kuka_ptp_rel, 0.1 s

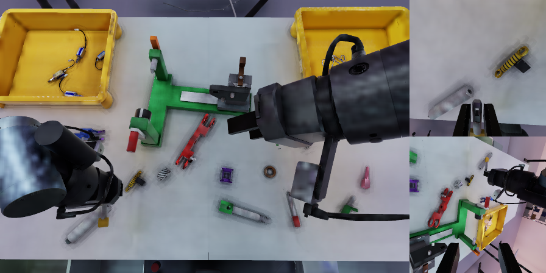R joints -54 -81 43 -136 82 -41 -37, 248 -54 291, 0 74 -67, -10 67 74, 44. L joints -19 59 -35 -128 47 89 27, 159 237 69, -14 -1 -99, 10 -99 0, 12. Camera 143 3 602, 29 0 -96, 1 -100 0

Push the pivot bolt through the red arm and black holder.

R: GRIP(44.1)
L: PTP_REL {A1 -0.71, A2 1.69, A3 2.49, A4 -3.41, A5 3.46, A6 2.47, A7 -1.82}
L: GRIP(0.0)
